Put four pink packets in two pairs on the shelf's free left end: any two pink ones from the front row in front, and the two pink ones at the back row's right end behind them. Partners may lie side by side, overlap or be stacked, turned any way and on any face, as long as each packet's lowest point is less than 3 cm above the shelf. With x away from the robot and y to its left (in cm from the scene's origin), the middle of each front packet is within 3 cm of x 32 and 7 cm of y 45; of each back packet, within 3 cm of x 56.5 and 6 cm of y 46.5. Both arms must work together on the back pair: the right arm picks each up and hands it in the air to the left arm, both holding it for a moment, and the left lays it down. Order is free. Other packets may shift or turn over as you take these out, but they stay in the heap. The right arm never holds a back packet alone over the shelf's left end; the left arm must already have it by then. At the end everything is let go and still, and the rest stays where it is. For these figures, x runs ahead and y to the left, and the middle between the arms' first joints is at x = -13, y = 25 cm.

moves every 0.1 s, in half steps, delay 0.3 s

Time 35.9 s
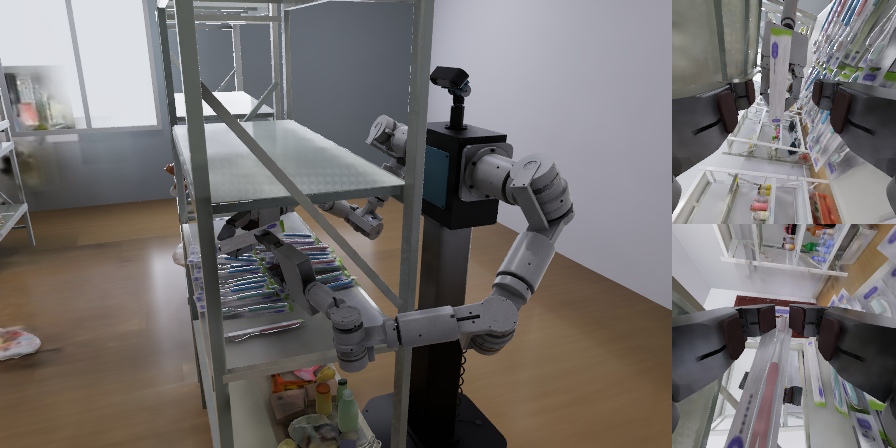C520 R417642589454508411501600509021e522671738 L451640574451504587521597508099e587641486

R503502497
hold
hold
hold
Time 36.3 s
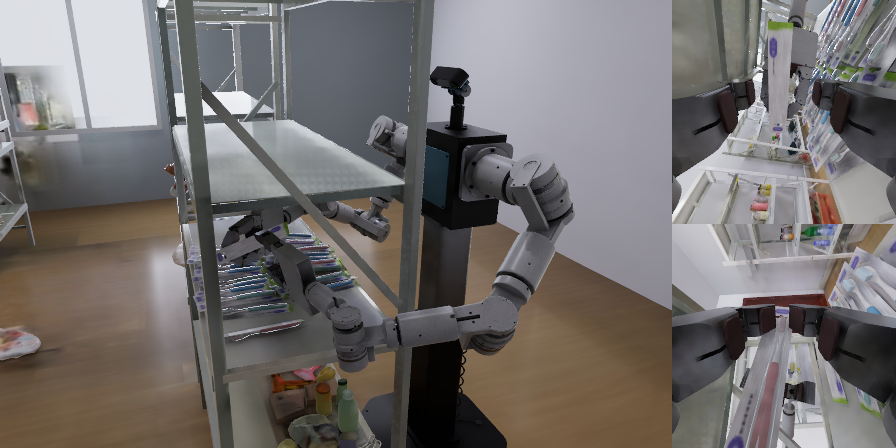C520 R421644582456504410509600500021e527672732 L451640574451504587521597508099e587641486

L493496512
L488492528497500501500
L479490548497500501488
L472486560497500501488
L473492558497500501493
L475498553499500502495
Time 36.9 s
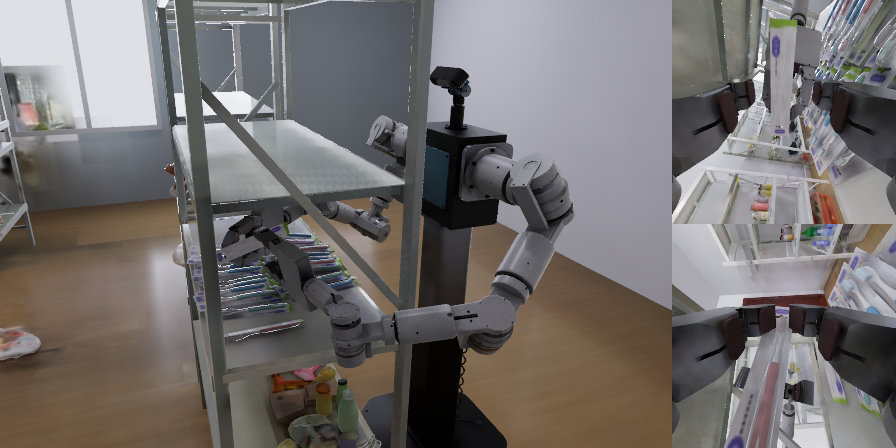C520 R421644582456504410509600500021e527673732 L449638578451504587521597508093e585641487

L482502538
L489502526
L493500512
hold
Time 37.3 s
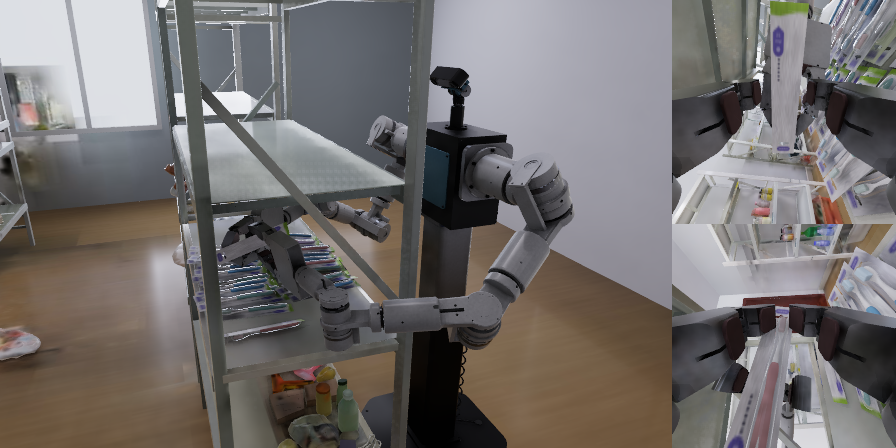C520 R421644582456504410509600500021e527673732 L444637590451504587520598507081e580641491

hold
hold
L499504502500500500490
L498506506500500500490
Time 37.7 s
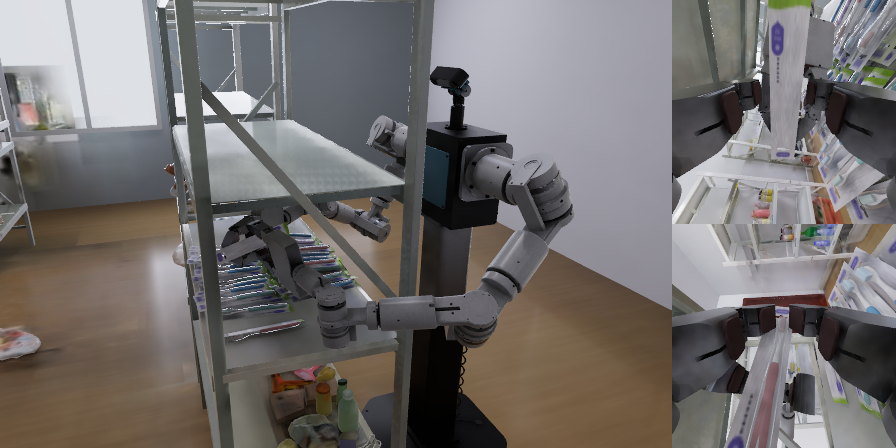C520 R421644582456504410509600500021e527673732 L442637592451504587520598507081e579641493

L498504506500500500488
L499502504500500500489
L497500503500500500488
L498500506500502500490
L499498504500500500510
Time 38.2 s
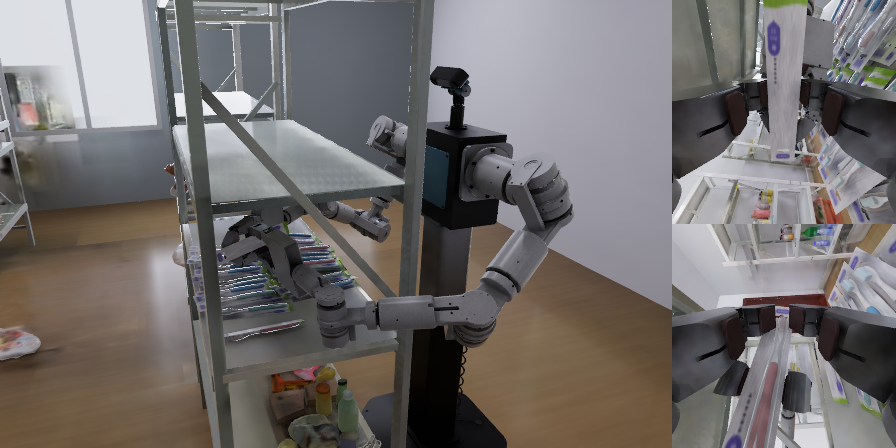C520 R421644582456504410510600500021e527673732 L442637592451504587520598507058e578641493

hold
hold
hold
hold
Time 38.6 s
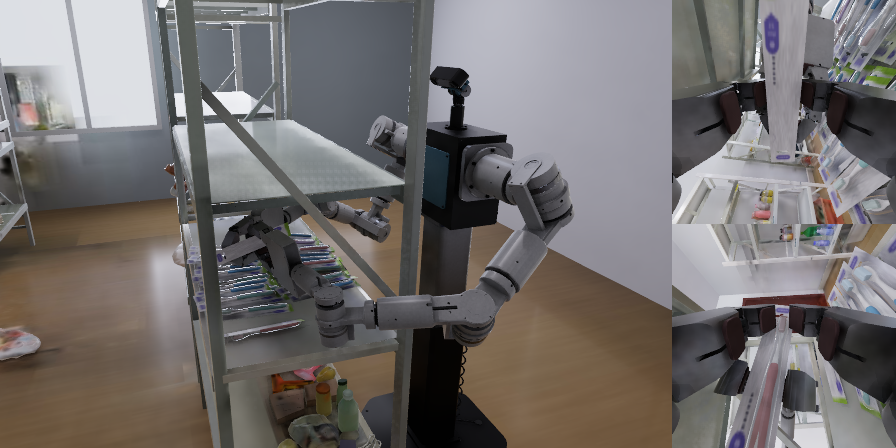C520 R422644582456504410510600500021e527673732 L441638594451504587520598506045e577641494

hold
R497500501500500500510
R496500505502500501510
R495500507502500501508
R495498509500500500509
R494500511
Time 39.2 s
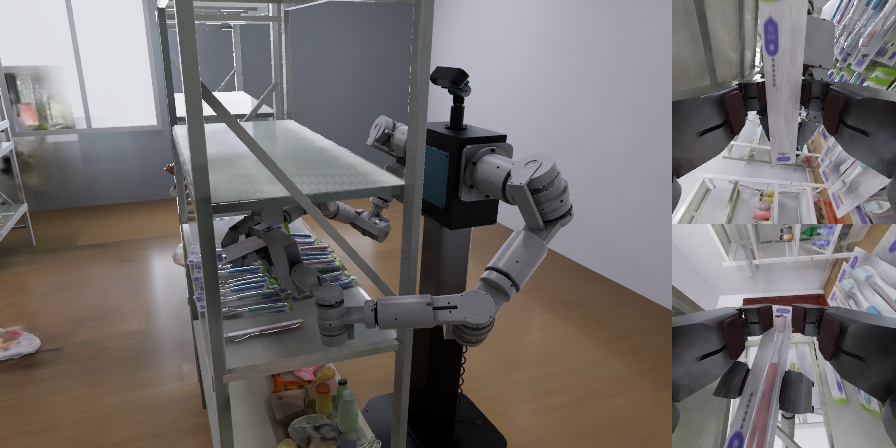C520 R422644582456504410510600500029e527673732 L441638594451504587520598506046e577641494

R493500512501498498506
R493500514501498498509 L509502480500502500500
R489500517 L518504462501504503500
R488502521506500502500 L525512424497504501500
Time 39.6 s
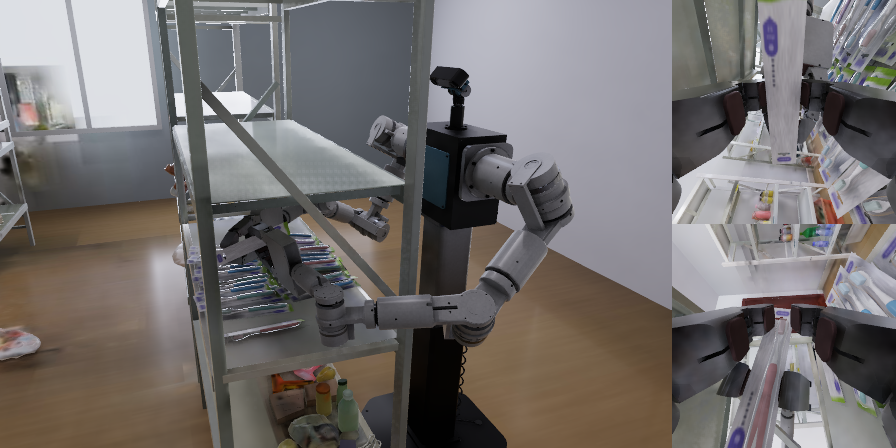C520 R421645584456505410510599500036e526672734 L441638594451504587520598506047e578641494

R487502525509500503500 L532520395492504499500
R493506531522502516505 L526524380486502497500
R498512535535504527505 L522528380483502494500
R504512529536506530500 L516532380477504492500
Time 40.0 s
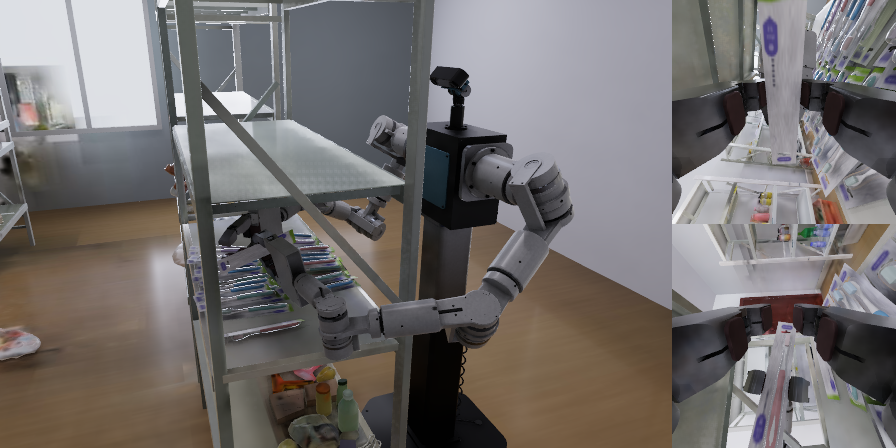C520 R419645588457507410510599503042e523671738 L447641582454506588520598504047e579639490

R506510524538506531500 L512538379474504490500
R510512519540506531500 L511538387466504488500
R514512516539506533500 L512544396460504486500
R515512516538506531500 L509540416455504488500
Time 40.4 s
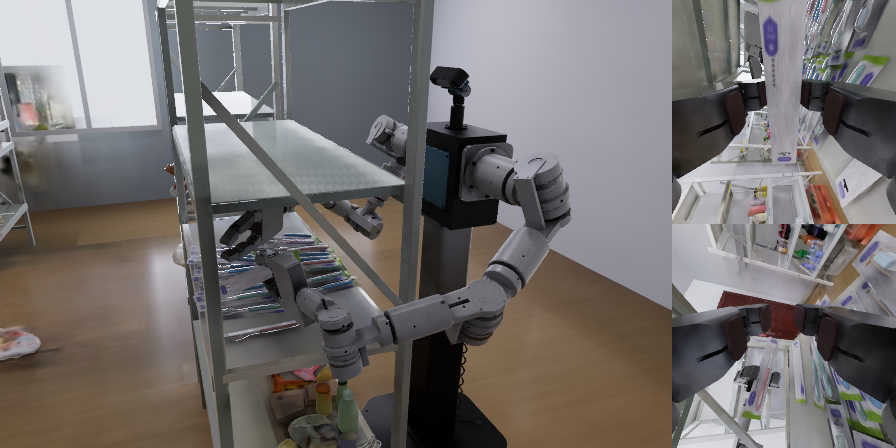C520 R418648596450521416491595529046e521670739 L452648557457520588525596490046e577627484

R516512514538506531500 L506542436452502487500
R521512514540506531500 L507538458452504487500
R522514514541504528500 L508538471453504489500
R528514517542504526500 L506540477458504491500
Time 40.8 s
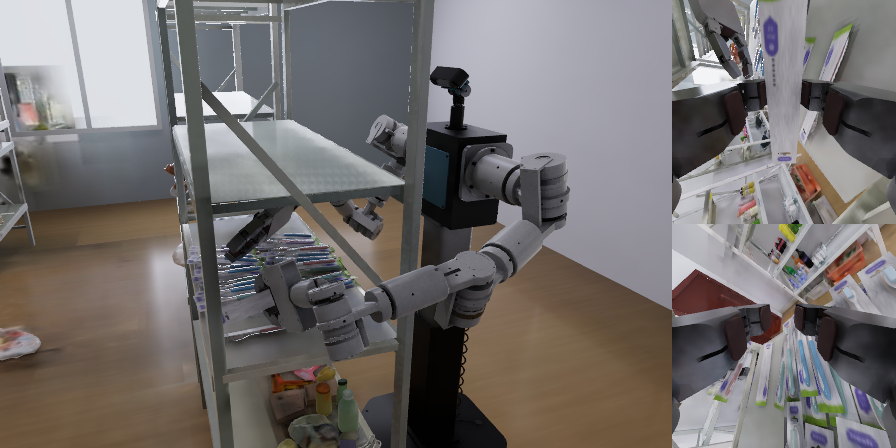C520 R420651600440532427472578556046e519669736 L455659536464551578534585460047e570610482

R532514518542504526500e513500445 L506542483463506491500
R544516518544504520500e518498432 L504538489475502493500
R552518521544506514500 L501530496486502497500
R562514522540504508500 L501524496494502498500
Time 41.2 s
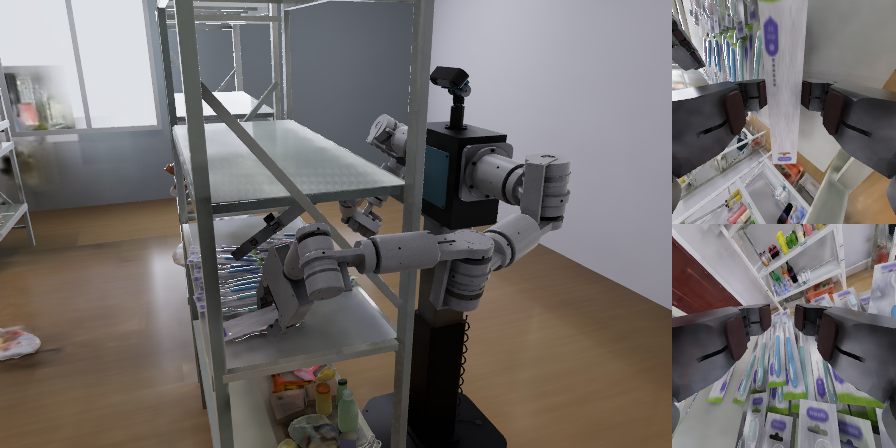C520 R425655605429539441461548579046e518667729 L457669530472577557539564434047e567599481

R568510524535502502500 L501514498
R575514533532504494500 L499502502500500500507
R584514539527508489500e530476411 L499494504500500500507
R578510537520508486500e533480425 L499490504500500500507
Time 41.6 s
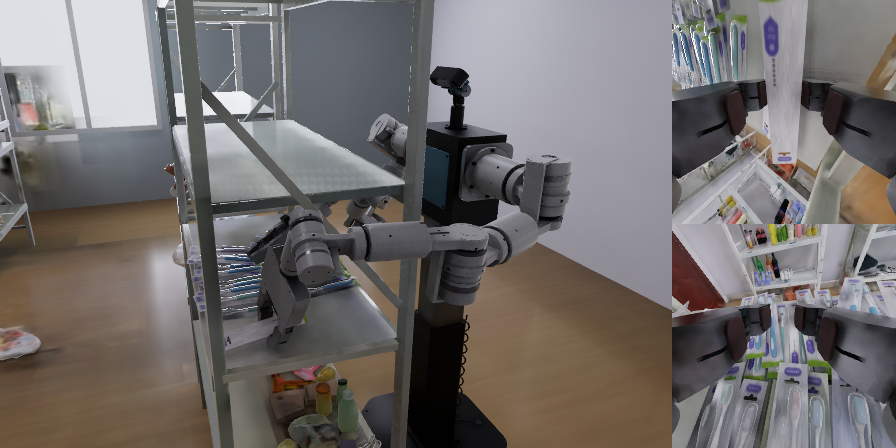C520 R436660612423550459462516591046e520665713 L457675528475583549540555427047e565596483

R574510535512508485500 L499490504500500500507
R549506524506506489500 L498478499505500504506
R528504510505502493500 L499466497512500509505
R512502502e482488496 L501450485525496513516
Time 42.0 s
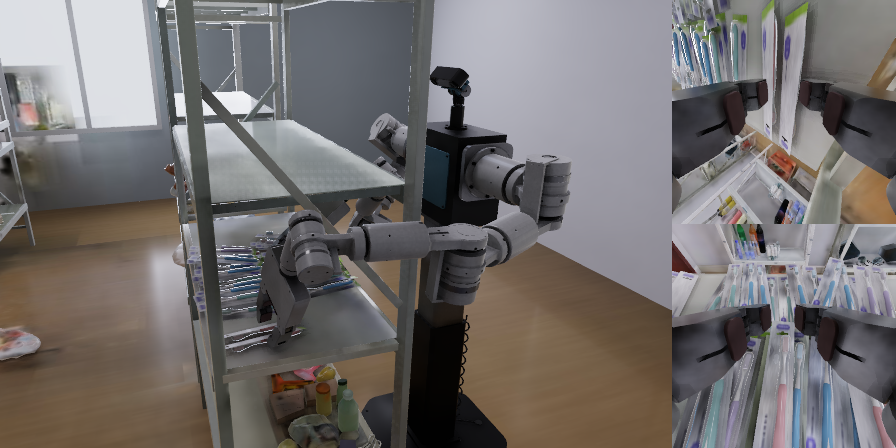C520 R453663621426563474468501595046e524660698 L457674528474583549540555427058e566596483

Re473490505 L501440473536494519516
R497496501 L503448463536494519520
L503460463533494516515
L501474473524496511511
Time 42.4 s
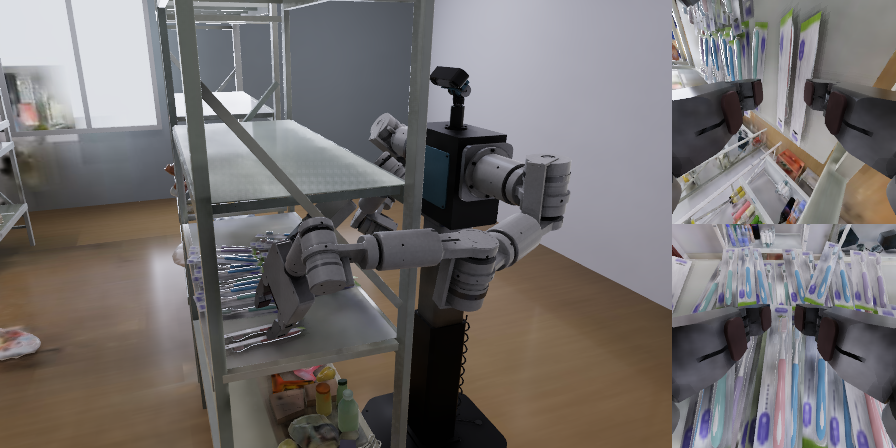C520 R459664623429567477470500595046e525658693 L456666528469576557537565433074e569598479

Re480494508 L500486481514498507506
Re478494507 L499494491507498505500
hold
hold
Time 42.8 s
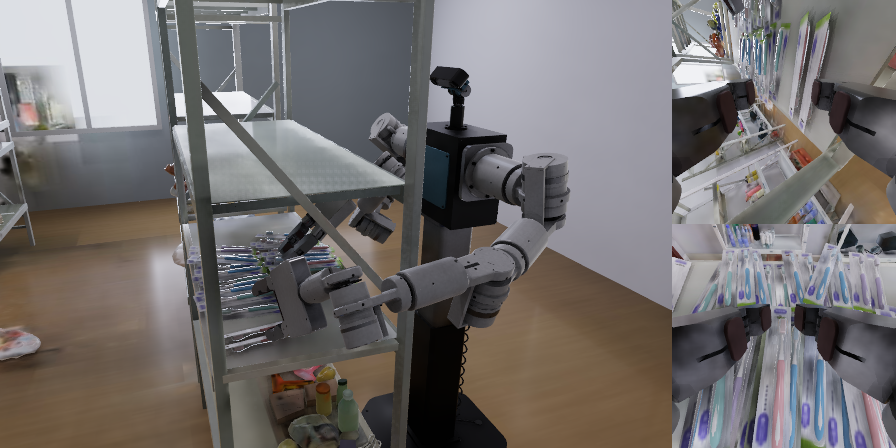C520 R459664623429567477470500595046e523657694 L457657520458555572529583453099e577607475

hold
hold
hold
hold
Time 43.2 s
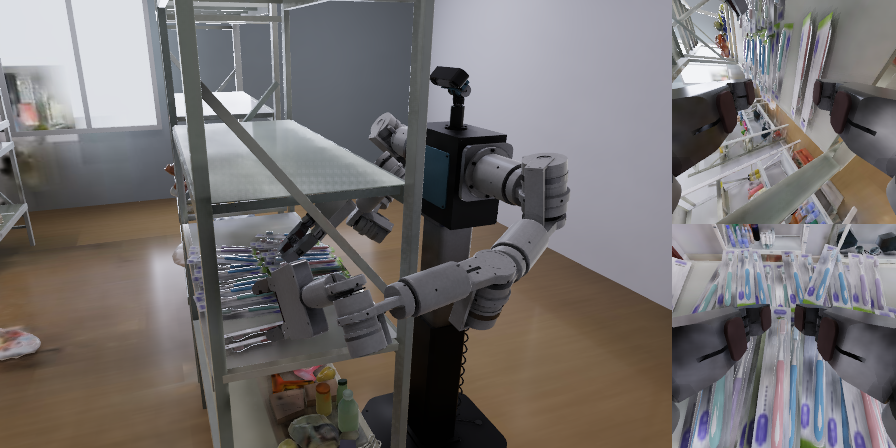C520 R458664623429566478470500595046e521657694 L457656520457553573528585455101e577608475

hold
hold
R506512500499498497496
R511522498498496493500
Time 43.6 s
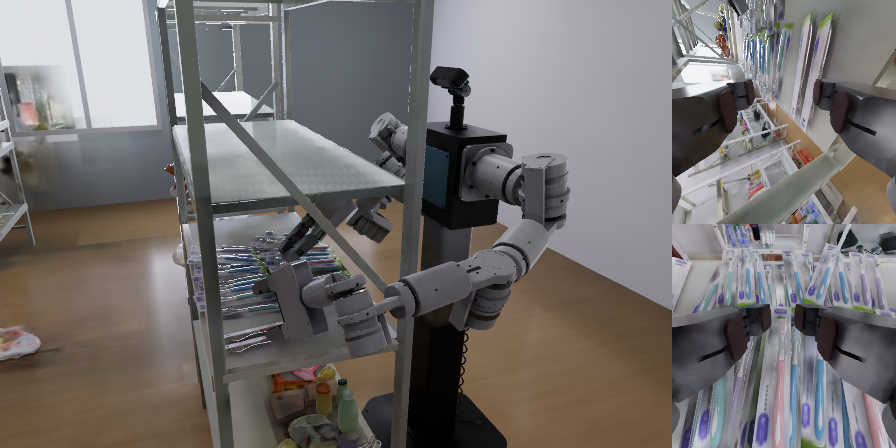C520 R458664623429566477470500595046e521657695 L457656520457553573528585455101e577608475

R507518498498496495495
R502508501
R499504502e488494504
Re487492500
hold
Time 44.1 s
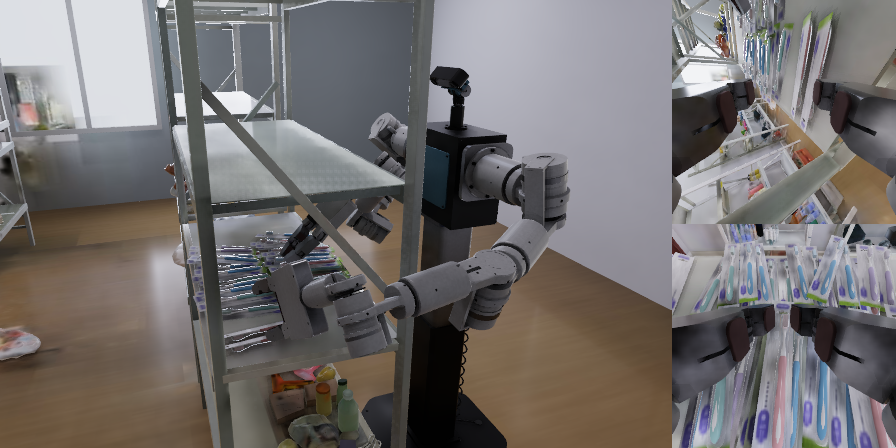C520 R460666623431568475468502595034e521658696 L457656520457553573528585455101e577608475

hold
hold
hold
hold
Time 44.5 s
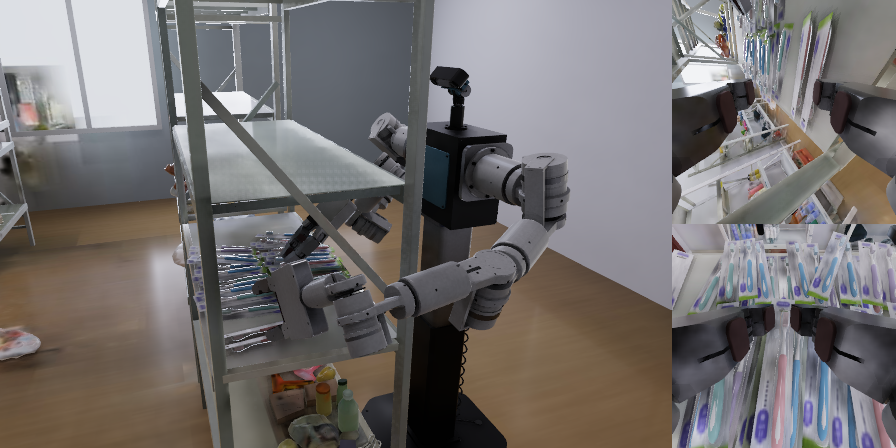C520 R460667623431568475467502595034e520658698 L457656520457553573528585455101e577608475

R500502500
R499502502
R501504504
hold
R500504500e489494502
R500506500e486494503
R497504501
R497504501
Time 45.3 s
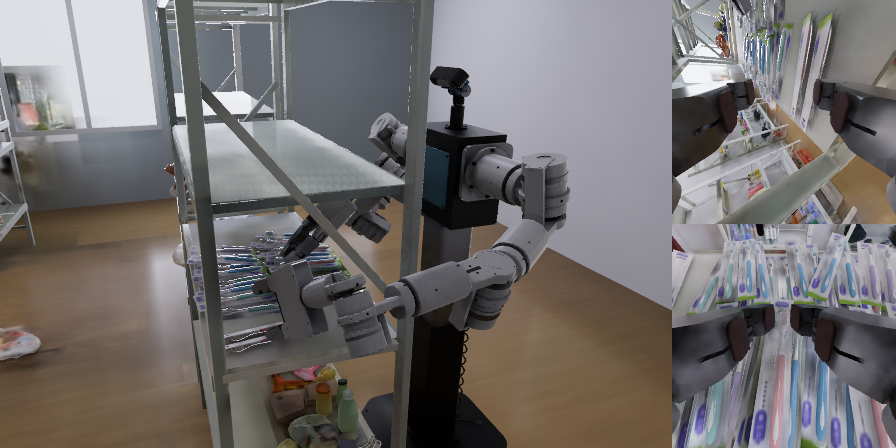C520 R460668623431568475467502595034e520658698 L457656520457553573528585455101e577608475

R500506500
R500506500
R499504502
R499506502
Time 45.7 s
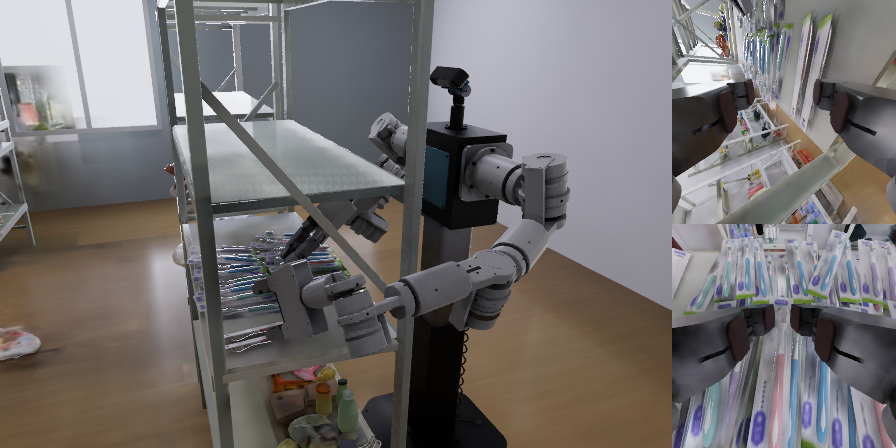C520 R460669623431568475468502595034e518658699 L457656520457553573528585455101e577608475

R500506500
R500506500e489494502
R500506500e489494502
R500500500
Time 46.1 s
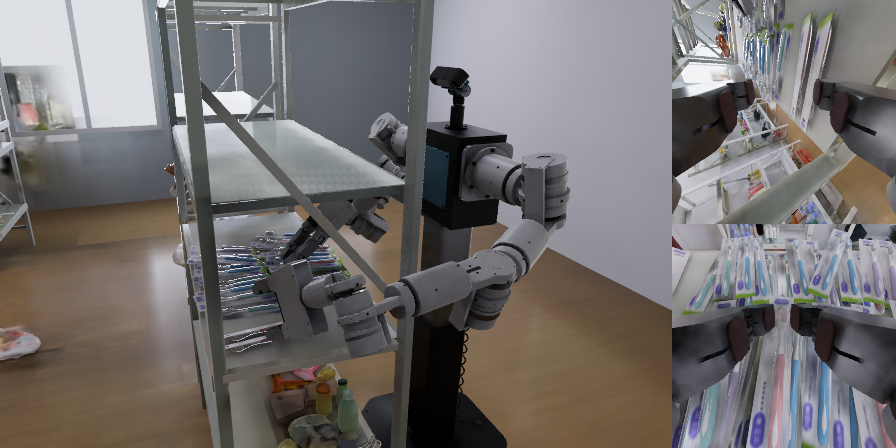C520 R459669623431568475467502595034e518658700 L457656520457553573528585455101e577608475

R500500500
hold
hold
R500502500500500500495
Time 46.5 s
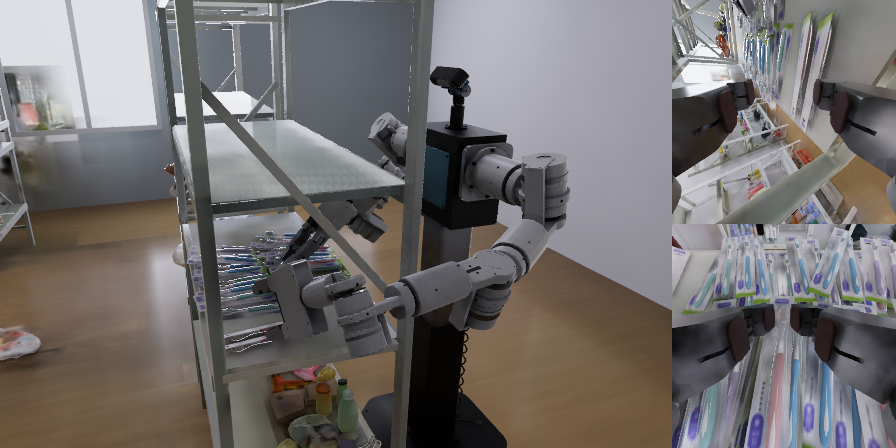C520 R460670623431568474467502595034e517658701 L457656520457553573528585455101e577608475

R500504500500500500495
R500504500500500500493
R500502500500500500495
hold
hold
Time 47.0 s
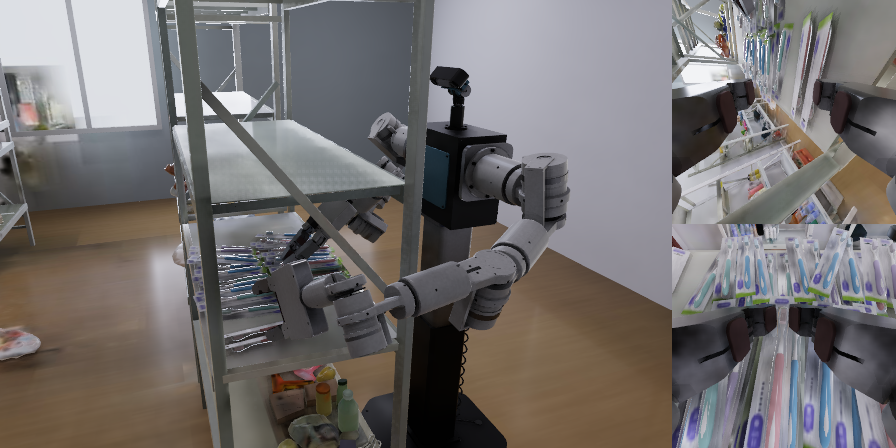C520 R460670623431568475468502595024e517658701 L457656520457553573528585455101e577608475

hold
hold
hold
hold
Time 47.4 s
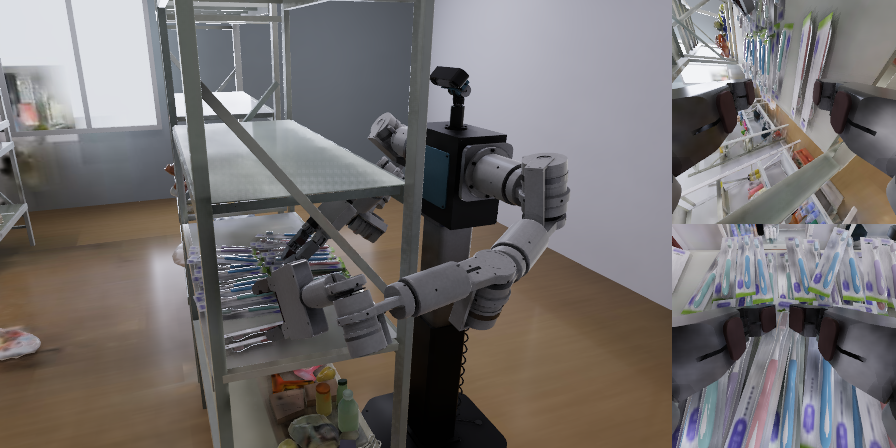C520 R460670623431568474467503595021e517658701 L457656520457553573528585455101e577608475

hold
R498488499
R496476499499500502500
R480470491500504511500
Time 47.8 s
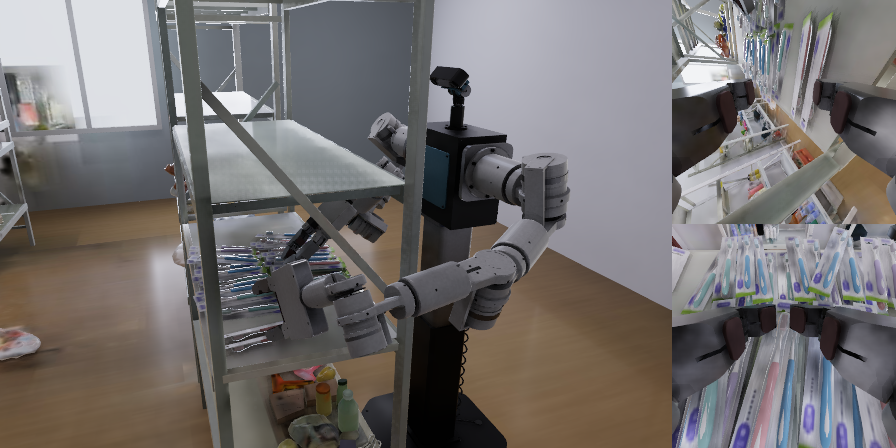C520 R460670623431568474467502595020e517658701 L457656520457553573528585455101e577608475

R464466483500506517500
R454476479498504523500
R445486480496502528500
R445496487494498528500
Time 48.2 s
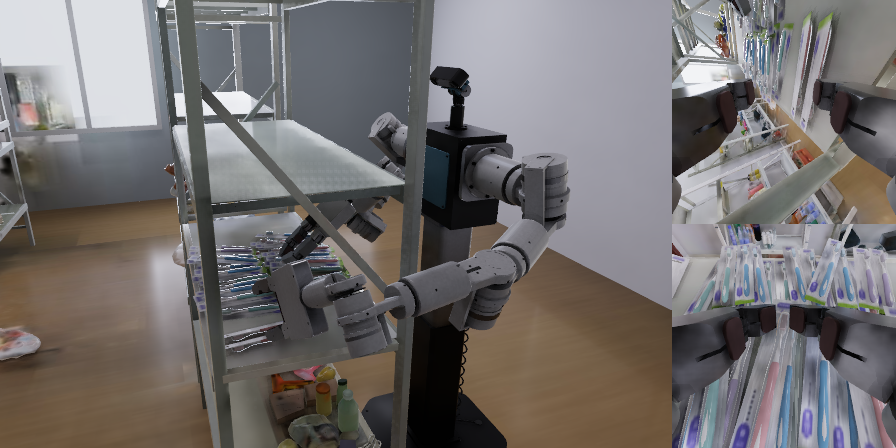C520 R457666623427565476469500595020e516657700 L457656520457553573528585455101e577608475

R446500491490496528500
R458504498492498523500e507530564
R472506501496498516500e517526547
R487506500498498506500
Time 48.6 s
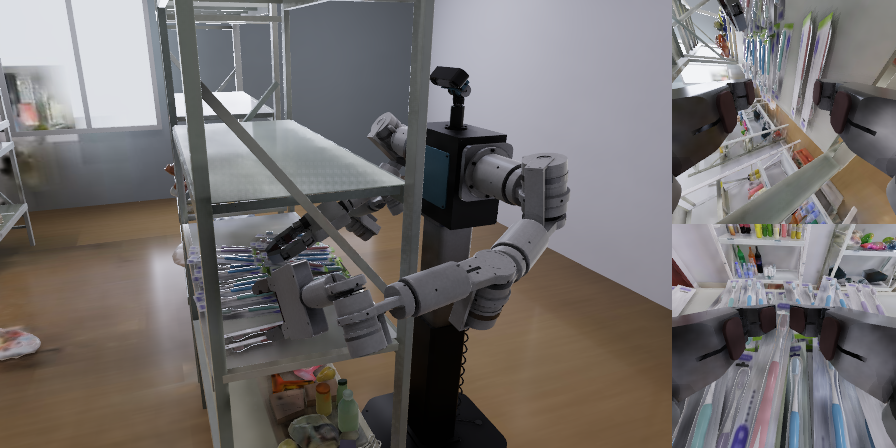C520 R445662617416547473470500595020e512658707 L457656520457553573528585455101e577608475

R495504502
hold
hold
hold
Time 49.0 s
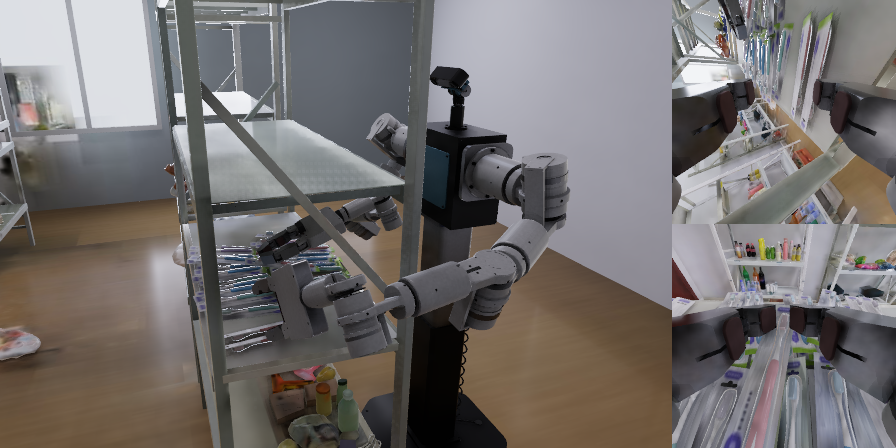C520 R440662617412537471468500595020e513662717 L457656520457553573528585455101e577608475

R503484499
R504470495499500502500
R516456467499492502500
R528448446499486502500e517498466
R535460432498482499500e529506466
R542480424499480497500
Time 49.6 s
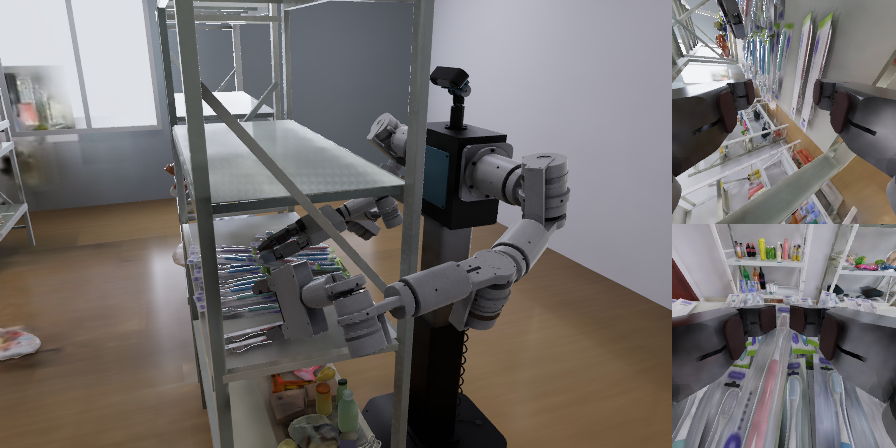C520 R441659616412537470467499594020e513661714 L457656520457553573528585455101e577608475

R542492419499480496500
R543498416501478496500
R548500415501476496500e520502480
R549502418501478496500e525506479
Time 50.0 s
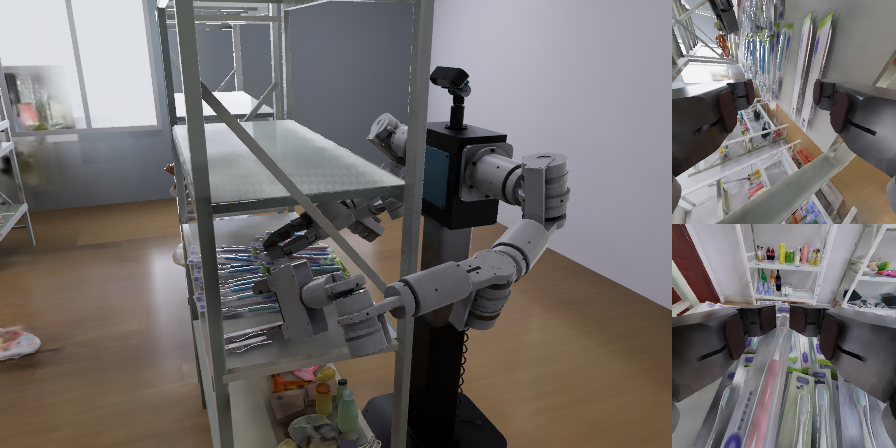C520 R449652601418538458454500589020e516661708 L457656520457553573528585455101e577608475

R555506418501478496500
R558506417503476499500
R558506421503478499500
R562504422501478498500
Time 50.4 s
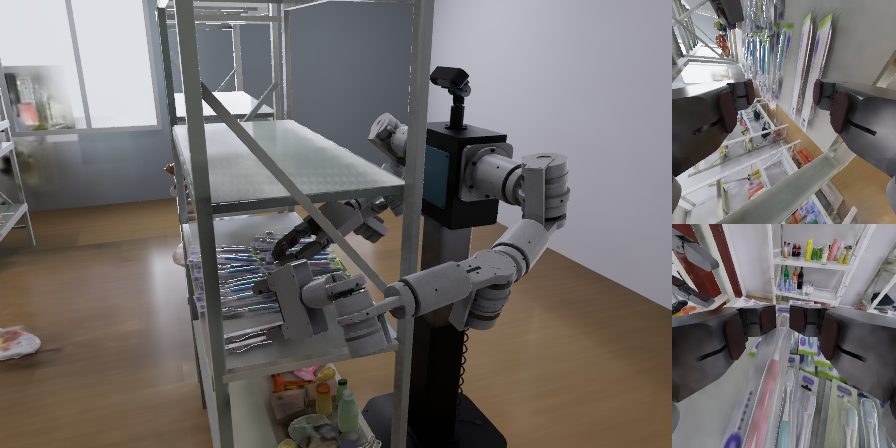C520 R458652584426540446441500581020e518660704 L457656520457553573528585455101e577608475

R564504423501476498500e509496482
R565508426503478499500e507492479
R564510428503480499500
R564510428504478501500
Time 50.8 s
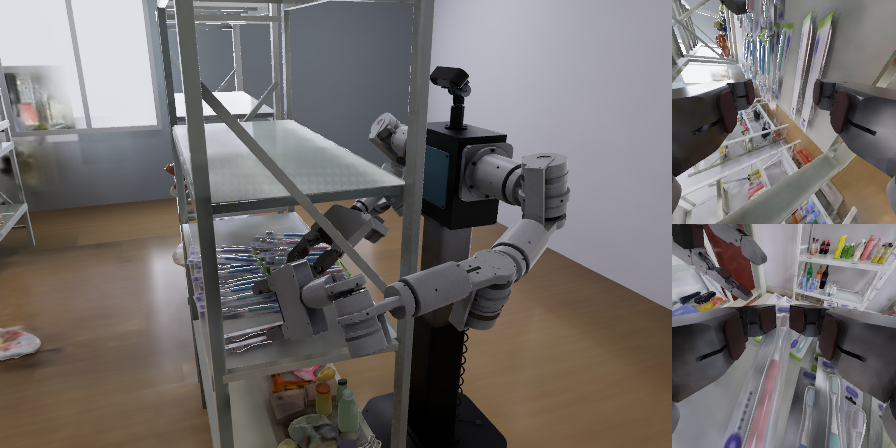C520 R473654564439542433426500568020e519658700 L457656520457553573528585455101e577608475

R561518431504478499500
R558522434505480498500
R547534447506482496500
R537548456508484496500e476478491
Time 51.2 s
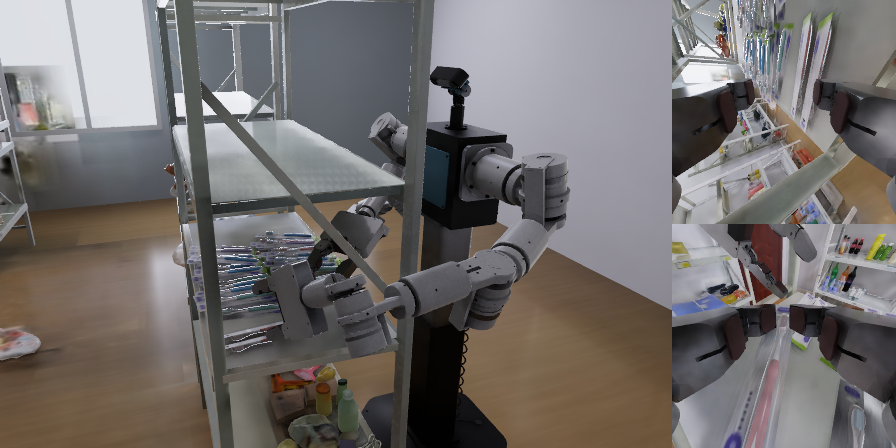C520 R485656550449544426417499556020e519656696 L457656520457553573528585455101e577608475

R518556475508492496500e471480498
R498558493508496496500
R496550499506498496500
R497542501
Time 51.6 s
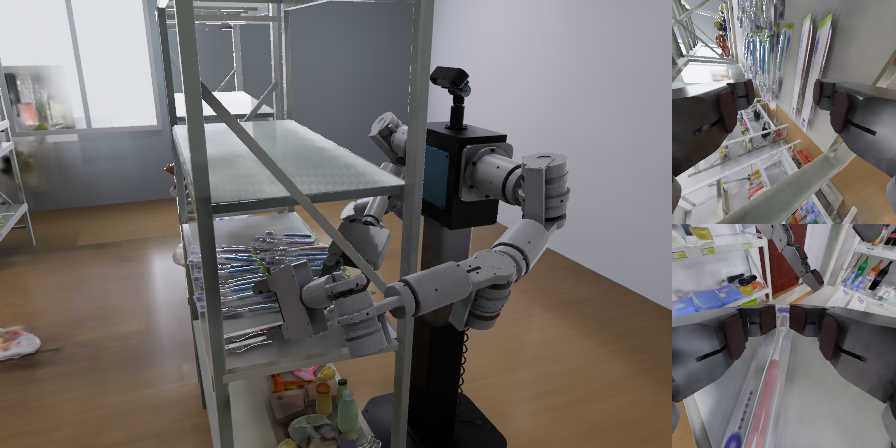C520 R497665537463549421410500543020e517652692 L457656520457553573528585455101e577608475

R500532500e483494507
R500524500e475486506
R496510501
hold
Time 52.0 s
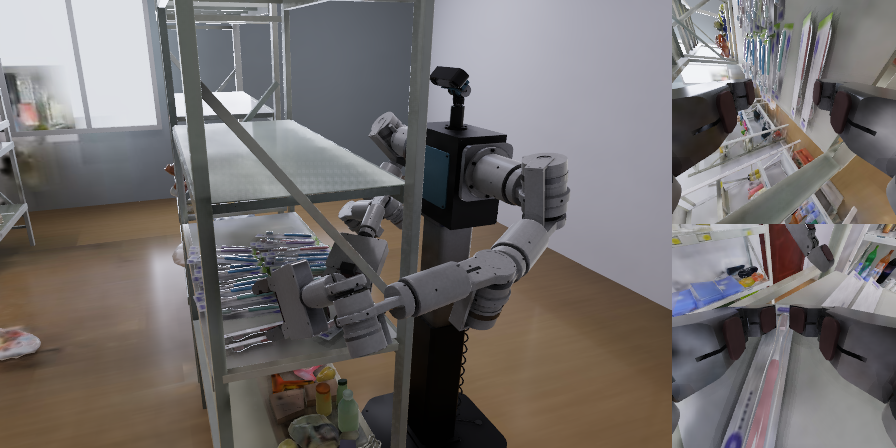C520 R497675536465553423409501542020e515652694 L457656520457553573528585455101e577608475

hold
hold
R500498500502500501511
R500498500502500501511
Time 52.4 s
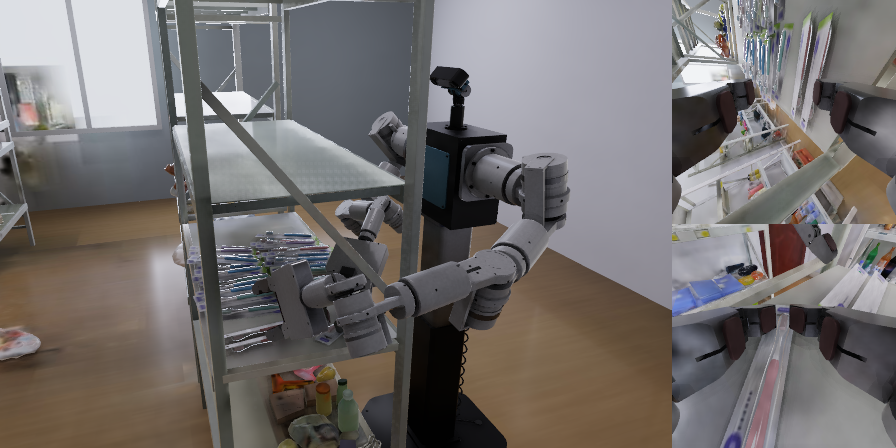C520 R497677536465553423409500542020e512651695 L457656520457553573528585455101e577608475

R500496500500500500511
R500496500500498500514e475480499
R494474504497502501505e472478501
R485450512494506504506
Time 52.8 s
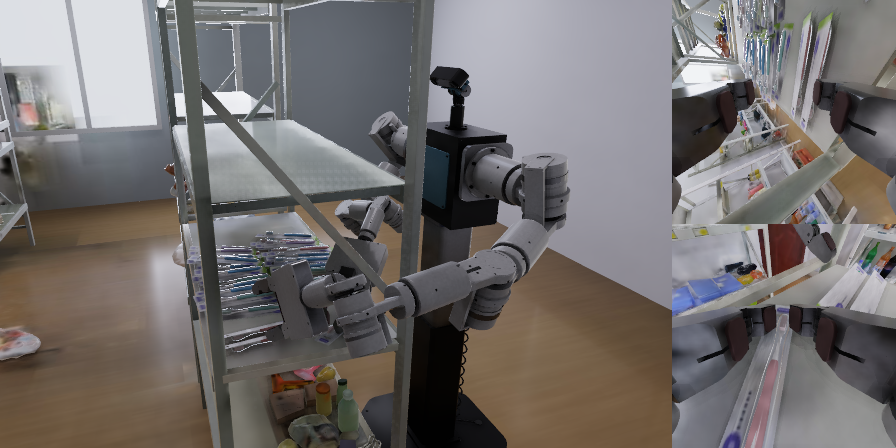C520 R496678537464553423409500542032e511650694 L457656520457553573528585455101e577608475

R470444530490514503500
R453444547489522502500
R441456557492526499506
R437466562494528498506
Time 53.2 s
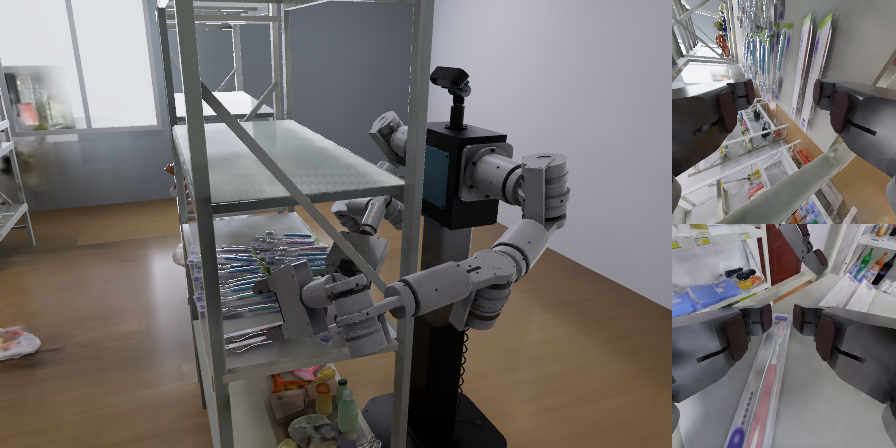C520 R494670539461550422411500545042e509648695 L457656520457553573528585455101e577608475

R433472567494532498500
R431478573494534498500
R435480581497532497500
R436484590498532495500
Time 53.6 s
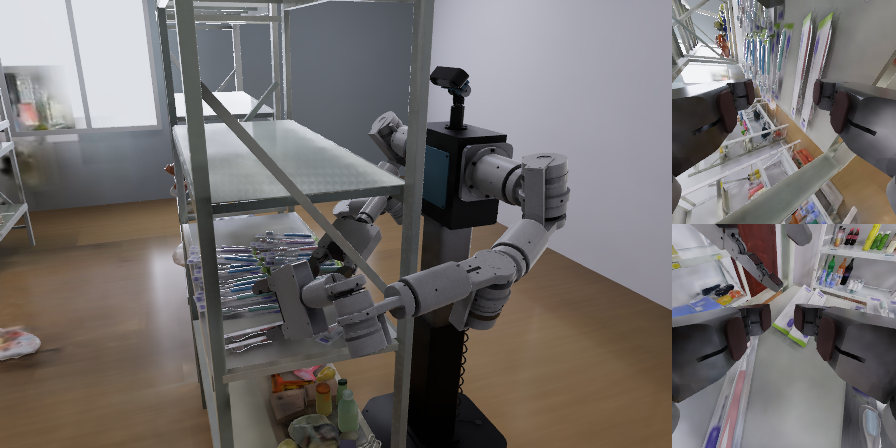C520 R480661552445545429422504563045e510650696 L457656520457553573528585455101e577608475

R441486598498532495500
R447490604502532494500
R456494610505530493500e522510493
R464494612503526492500e522514497
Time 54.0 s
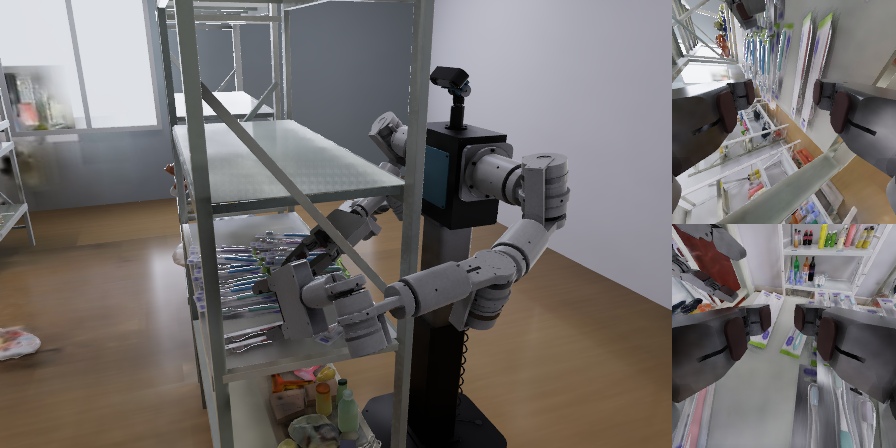C520 R465657571430545444441508580047e513652696 L457656520457553573528585455101e577608475

R470500619505526491500
R474504620508524490500
R481506618506524489500
R487508619505524491500
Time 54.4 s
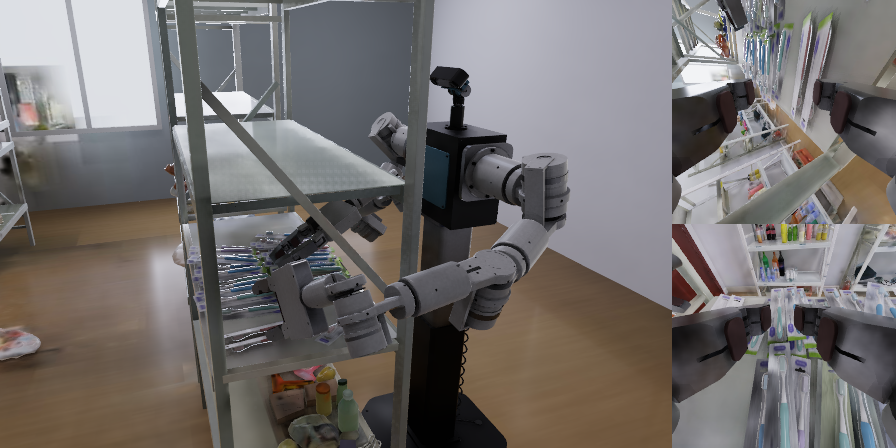C520 R455656596422550462461508592045e516654695 L457656520457553573528585455101e577608475

R493512612507524492500
R499514608507524492500e516508497
R504516599505522491500e518510498
R511520593505522491500
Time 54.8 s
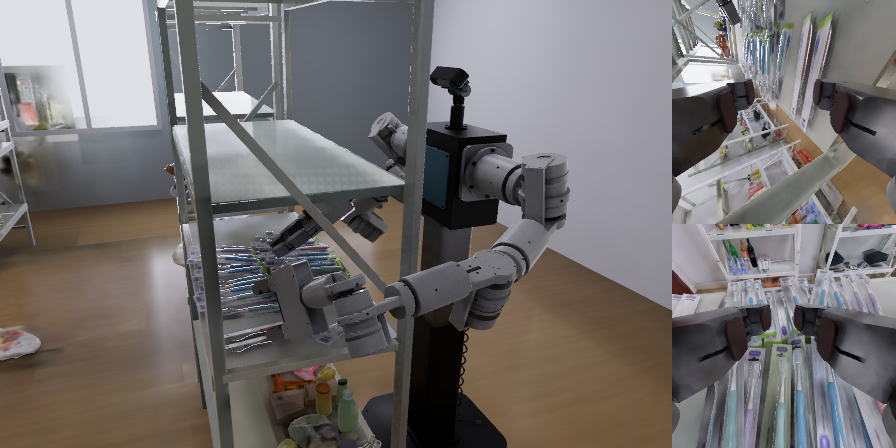C520 R451657622420557480479506598047e517655696 L457656520457553573528585455101e577608475

R512520583505520493500
R515518571504518495500
R512514549504512495500
R507508528501506496500
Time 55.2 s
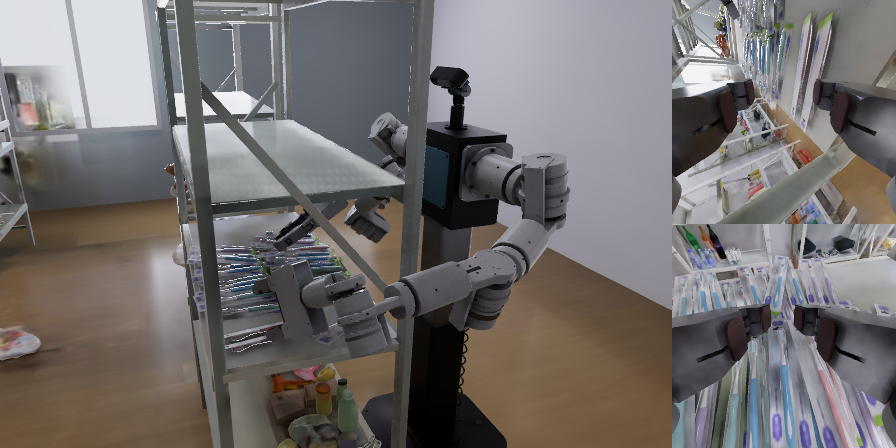C520 R451661642421561495495502600046e519657696 L457656520457553573528585455101e577608475

R503504514
hold
hold
hold
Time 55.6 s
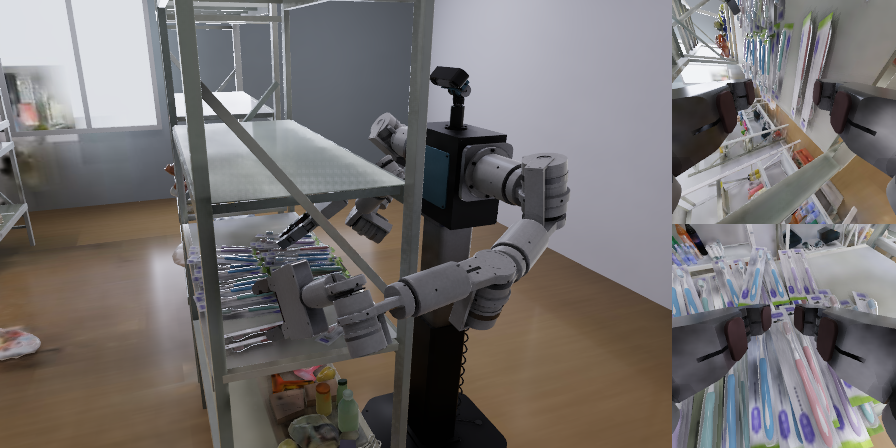C520 R453663654423564504505500600046e521658697 L457656520457553573528585455101e577608475

R504504499500498494500
R506508500500496489500
R506514500500496489496
R504520501501496492500
R502514501499498496496
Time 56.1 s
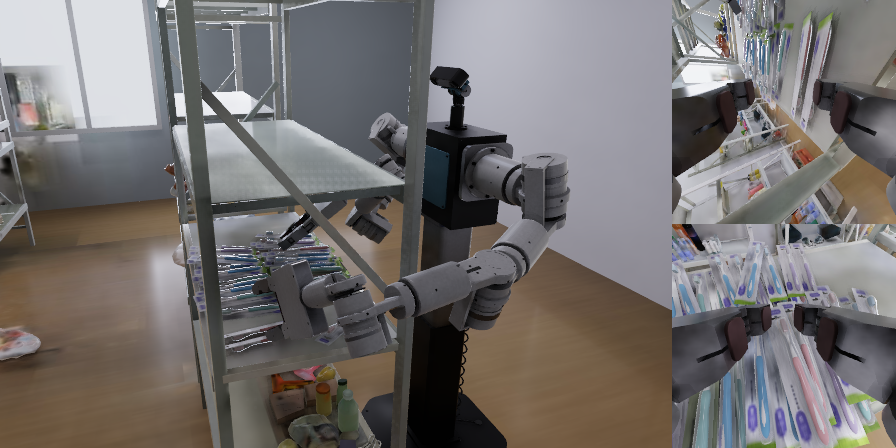C520 R454665655425566504505500600045e521658697 L457656520457553573528585455101e577608475

R502506501
hold
hold
hold
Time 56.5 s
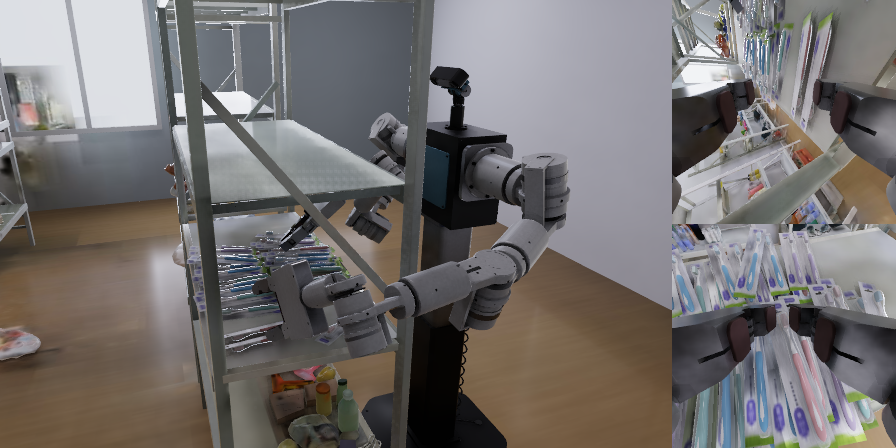C520 R455667654428569502503500600031e521658697 L457656520457553573528585455101e577608475

hold
hold
hold
R501502498
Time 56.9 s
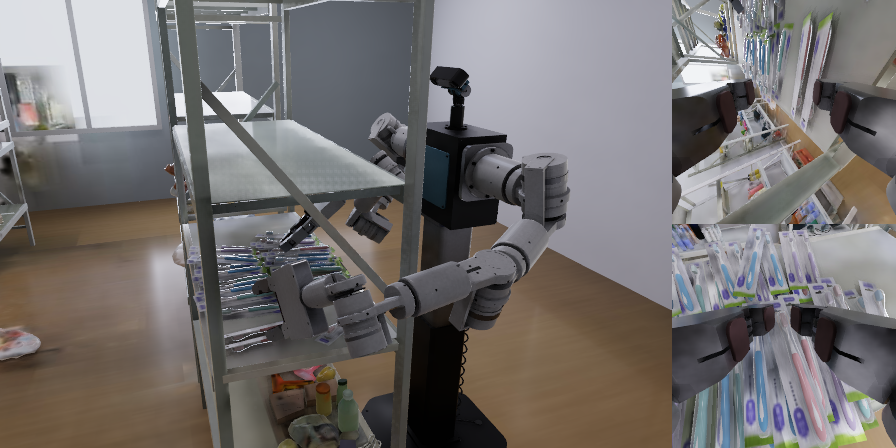C520 R455668655428570502503500600035e521658697 L457656520457553573528585455101e577608475

R499504497
R499504497
R501504498
R500504500
R500504500
R501506498
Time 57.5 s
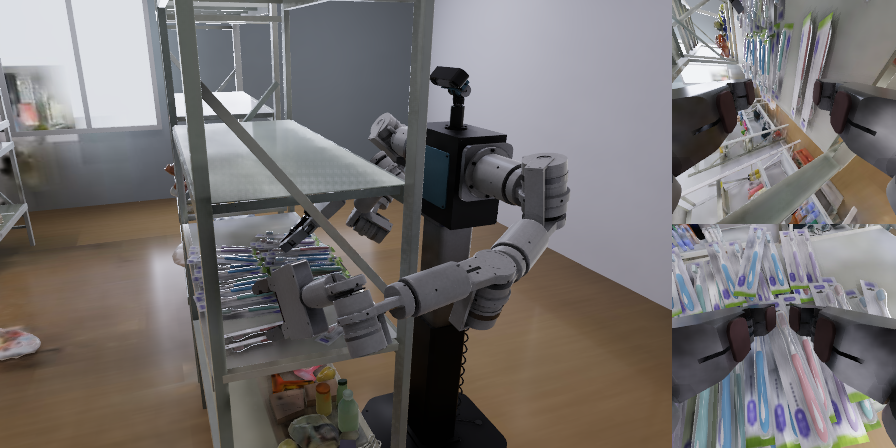C520 R455668654428570501503501600031e521658697 L457656520457553573528585455101e577608475

R500506500
R500504500
R500504500
R500506500
